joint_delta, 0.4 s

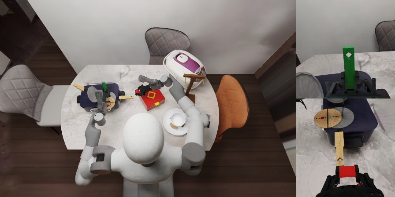R joints 65 19 -62 -59 31 19 64, 519 83 151, -3 83 -55, 100 4 0, 30. L joints 9 35 -1 -122 -38 25 19, 512 319 209, 99 4 -12, 4 -100 -2, 21. Camera -95 -10 1202, 47 1 -88, 0 -100 -1

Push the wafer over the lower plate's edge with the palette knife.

R500500500500500500500488 L498503490486489517505486
